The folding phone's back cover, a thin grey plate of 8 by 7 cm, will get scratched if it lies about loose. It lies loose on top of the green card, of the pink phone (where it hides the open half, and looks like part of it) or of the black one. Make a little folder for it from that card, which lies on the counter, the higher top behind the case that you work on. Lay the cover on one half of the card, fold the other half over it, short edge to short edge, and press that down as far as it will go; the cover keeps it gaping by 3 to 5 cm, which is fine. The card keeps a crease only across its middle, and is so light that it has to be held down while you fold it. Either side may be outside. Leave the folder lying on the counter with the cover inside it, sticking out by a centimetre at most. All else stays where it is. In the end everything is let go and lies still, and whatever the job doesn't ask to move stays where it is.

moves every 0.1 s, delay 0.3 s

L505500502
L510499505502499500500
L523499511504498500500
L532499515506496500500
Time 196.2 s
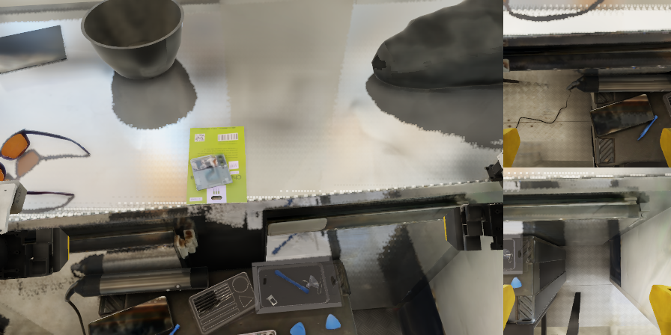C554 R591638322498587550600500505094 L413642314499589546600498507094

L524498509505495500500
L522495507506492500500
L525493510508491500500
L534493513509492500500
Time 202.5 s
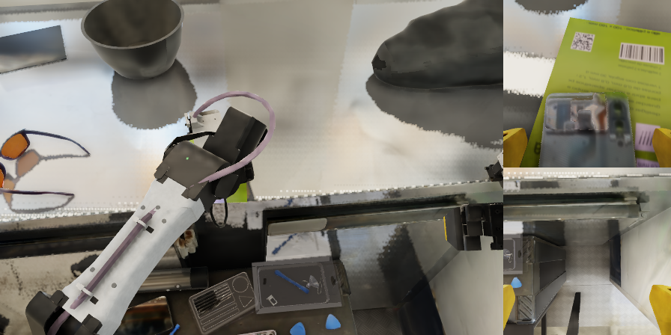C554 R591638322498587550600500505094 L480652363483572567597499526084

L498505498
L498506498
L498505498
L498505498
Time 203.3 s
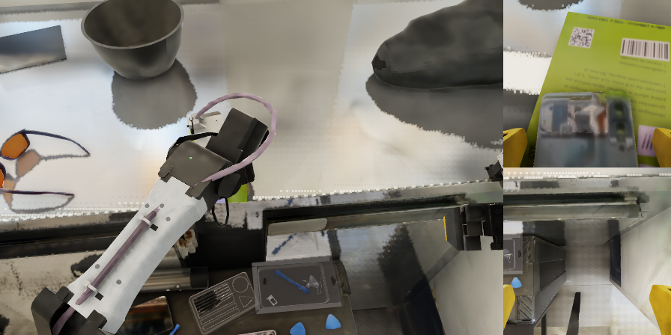C554 R591638322498587550600500505094 L480654363482573566597501526084

L500502498
L500502499
L500501499
hold
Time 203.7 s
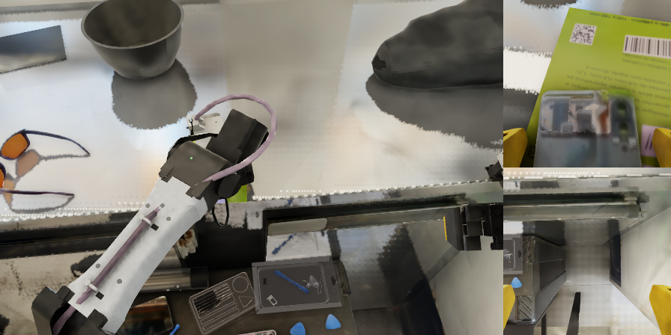C554 R591638322498587550600500505094 L480655363481573566596501527084

hold
L500501499499501501495
L500501499499501501495
L500501499500501501494
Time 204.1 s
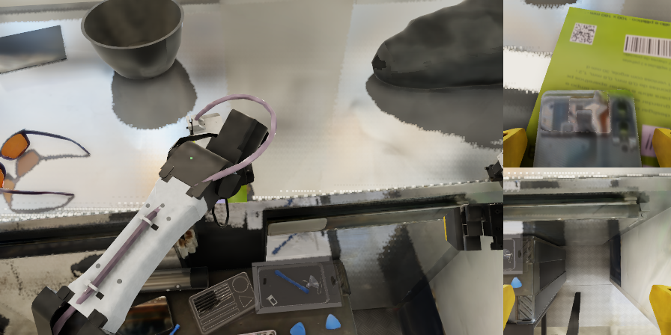C554 R591638322498587550600500505094 L480655363481573566596501527084

L500500500500501501494
L500501499499501501494
L500501499499501501494
L500500500500501500494
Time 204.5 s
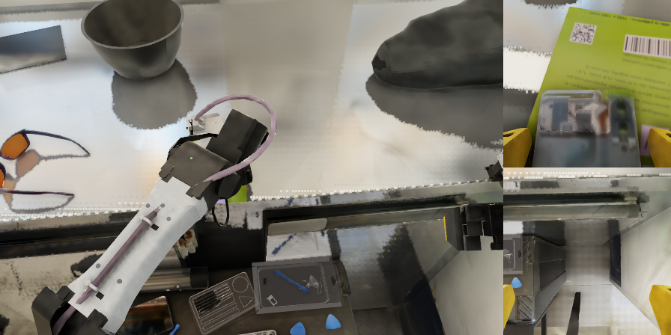C554 R591638322498587550600500505094 L480655363481573565596501527078

L500500500500501500494
L500501499499501501494
L500501499499500501494
L500500500500500500495
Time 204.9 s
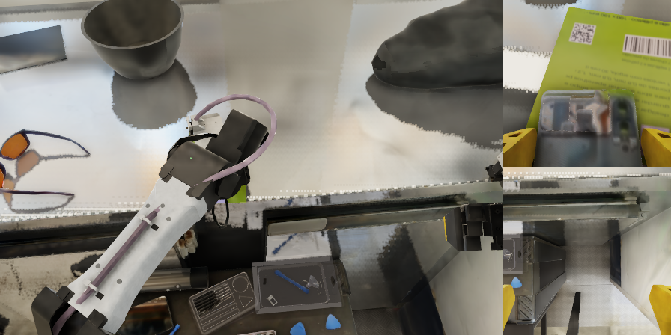C554 R591638322498587550600500505094 L480655363481573566596501527068

L500500500500500500495
L500500500500500500507
hold
hold
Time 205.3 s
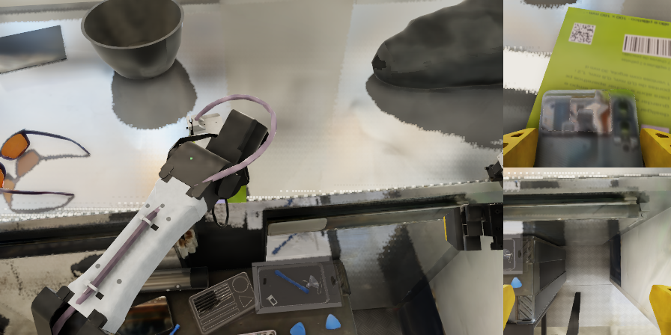C554 R591638322498587550600500505094 L480655363481573566596501526067

hold
L501501497500500500509
L501503493
L501503489
L502502486
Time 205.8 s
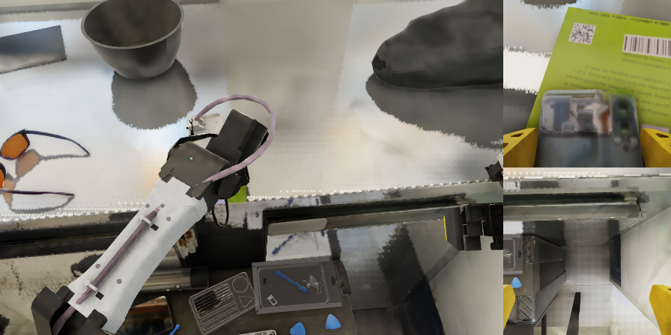C554 R591638322498587550600500505094 L480655363481573566596501526067

L503502485
L505502484
L506502483
L508502483
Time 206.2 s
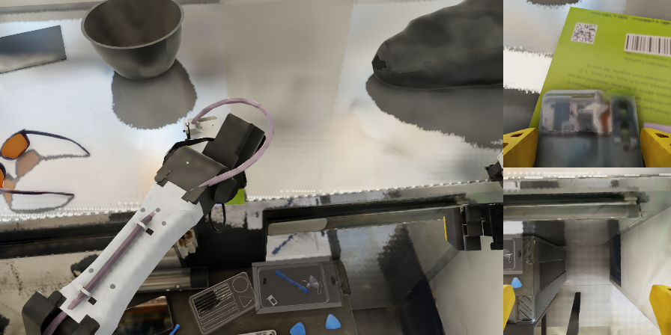C554 R591638322498587550600500505094 L478655362481573566596501527067

L509502487
L509503488
L510502488499501497500
L510502486499502497500
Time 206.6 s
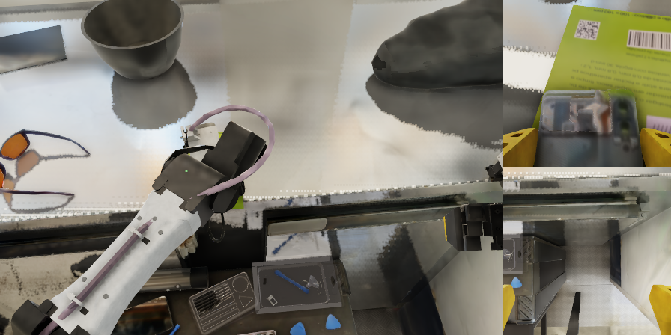C554 R591638322498587550600500505094 L477655357479572566596503528067

L511502486499502497500
L511502485499502498500
L511502488499502497500
L511502490499502497500
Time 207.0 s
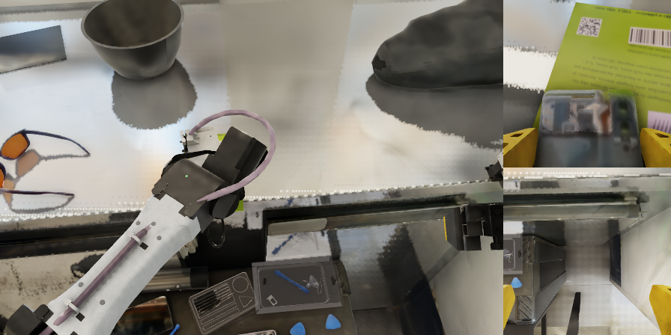C554 R591638322498587550600500505094 L477655355478572566596503529067

L511502493499502497500
L511502494499502497500
L511502494499502497500
L511502494499502497500
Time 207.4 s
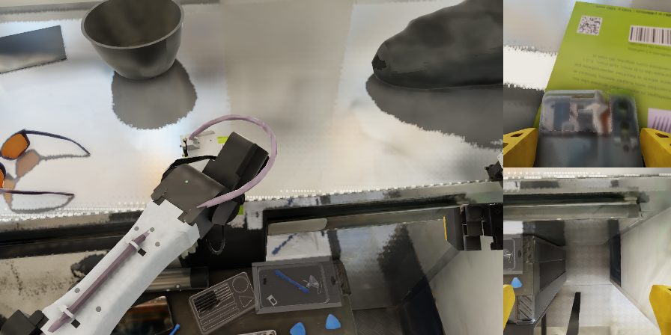C554 R591638322498587550600500505094 L477655353478572566596503529067

L510502494499502497500
L508502496499502497500
L506502497499502498500
L504502499
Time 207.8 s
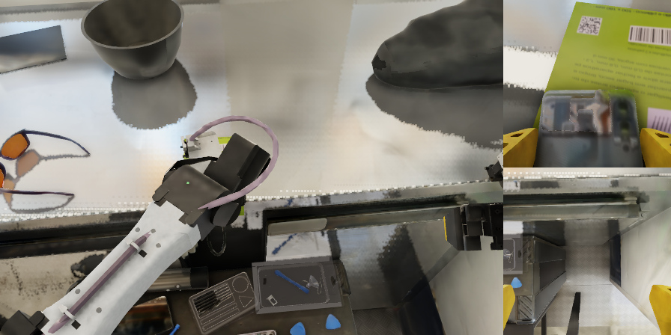C554 R591638322498587550600500505094 L478655353478571566596503529067

L504502499
L503502499
L503502500
L502502500
